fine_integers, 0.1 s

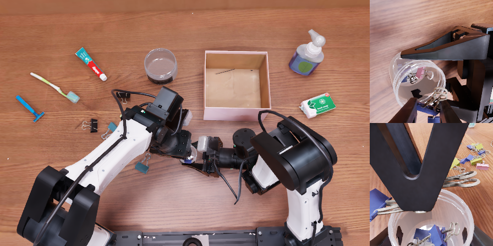R 235 21 31, 17 94 -30, 98 -18 -1, 50. L 232 34 84, -8 -43 -90, -23 -87 43, 20. Camera 25 32 908, 33 0 -94, -3 -100 -1
23482,2099,3057,-15854,-13113,-11477,5023,23205,3366,8399,26702,-3332,-330,2002

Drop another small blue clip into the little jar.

23473,2091,3055,-15853,-13115,-11476,4452,23146,3455,8051,26723,-3371,-425,1440
